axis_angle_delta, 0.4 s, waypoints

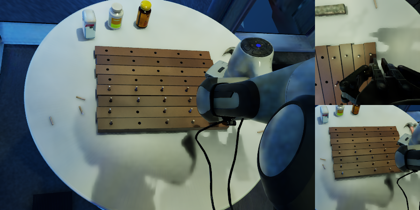R 500 -210 89, -1 -19 -98, -100 4 1, 18. Camera 105 192 850, 48 -22 -85, -6 -98 21

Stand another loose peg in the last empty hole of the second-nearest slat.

position: -1.2 -9.5 -0.4; rotation: -0.96 -0.06 0.27 31.6
